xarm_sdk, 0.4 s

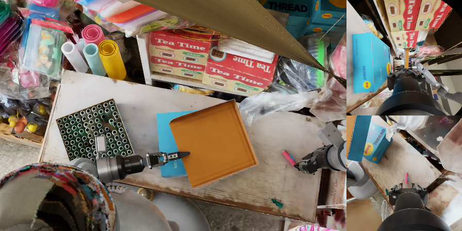R 304 -459 52, 1 23 -97, 73 -67 -15, 35. L 254 -121 162, 37 -93 -1, -10 -5 99, 2. Camera 80 -115 1334, 23 4 -97, 18 -98 0
right.set_servo_cartesian([303.6, -459.1, 51.8, -171.3, -10.0, 45.9])
right.set_gripper_position(294)
left.set_servo_cartesian([253.7, -120.9, 161.7, 90.7, -6.3, 21.7])
left.set_gripper_position(19)

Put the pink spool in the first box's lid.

right.set_servo_cartesian([305.1, -460.8, 52.8, -171.6, -10.0, 45.7])
right.set_gripper_position(297)
left.set_servo_cartesian([252.8, -140.3, 131.7, 90.4, 0.1, 22.2])
left.set_gripper_position(0)
